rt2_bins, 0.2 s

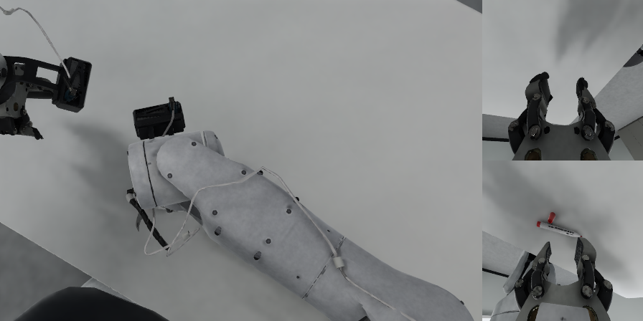R 282 116 72, -2 4 -100, 69 -73 -4, 48. L 274 374 84, 1 -22 -98, -91 -41 9, 48. Camera 218 -14 1045, 15 9 -98, 50 -87 0

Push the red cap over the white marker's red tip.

0 129 148 124 123 128 125 153 126 135 128 129 129 128 152
